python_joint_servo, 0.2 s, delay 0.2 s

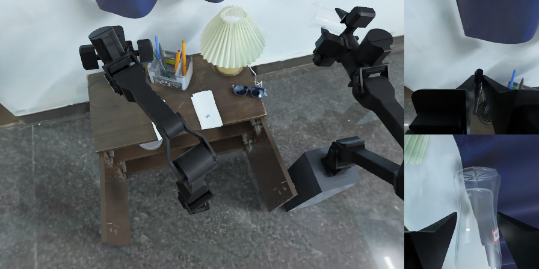R joints -4 49 36 10 0 -75, 340 -249 293, 100 -5 -7, 5 -27 96, 56. L joints 21 87 68 -8 16 16, 450 353 246, 90 6 -43, 0 -99 -13, 10. Camera -165 266 900, 39 -11 -91, -26 -97 1
right.servo_j([-0.061, 0.863, 0.620, 0.174, -0.004, -1.303])
right.gripper.move(0.056)
left.servo_j([0.361, 1.511, 1.191, -0.146, 0.272, 0.282])
left.gripper.move(0.010)

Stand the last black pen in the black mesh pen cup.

right.gripper.move(0.016)
left.servo_j([0.393, 1.583, 1.140, 0.073, 0.349, 0.009])
left.gripper.move(0.007)
